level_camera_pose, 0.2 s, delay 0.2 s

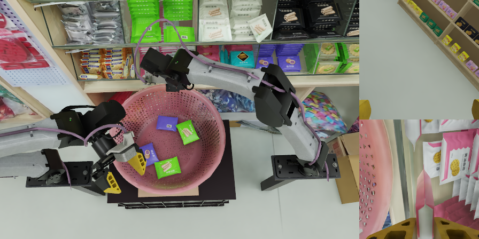R -25 879 481, -1 86 51, -1 -51 86, 13. L -147 793 117, 58 26 -77, -59 -52 -62, 83. Camera 979, -2 94 34, 100 2 0
R494720370499586551499449586013 L463698279558526423441448438083

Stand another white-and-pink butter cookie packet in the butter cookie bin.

R494725371500587550499450587013 L463698279558526423441448438084
